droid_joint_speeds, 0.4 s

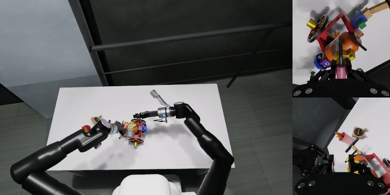R joints 50 32 -48 -85 93 56 17, 466 31 246, 8 93 -35, 54 -34 -77, 27. L joints -112 57 111 -117 80 -59 -8, 403 111 217, 29 -31 -90, 80 60 5, 15. Camera 50 -2 1277, 46 -3 -89, -6 -100 0

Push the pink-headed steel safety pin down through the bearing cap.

[0.12, 0.07, -0.20, 0.00, 0.13, -0.12, 0.01, 0.60, -0.03, -0.03, 0.06, -0.09, -0.77, 0.56, -0.88, 1.00]
